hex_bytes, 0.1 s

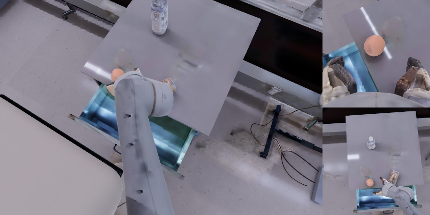R -134 561 273, -38 75 55, 82 0 57, 104. Camera 657, 0 96 29, 100 0 0

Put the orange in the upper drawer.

8008068988008008005D0
